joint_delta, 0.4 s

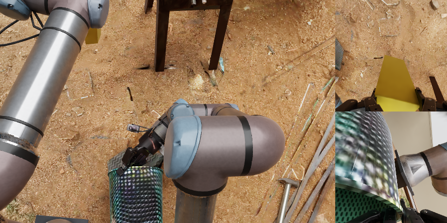R joints 97 -48 115 -81 -45 -58, 241 96 218, -76 63 -18, 10 39 92, 10. L joints 81 -71 80 -106 -103 65, 660 231 504, 9 -25 -96, 96 29 2, 60. Camera 152 16 1307, 28 -5 -96, 9 -99 8

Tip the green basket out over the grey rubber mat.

R502554428576500514490 L500500500500500500460
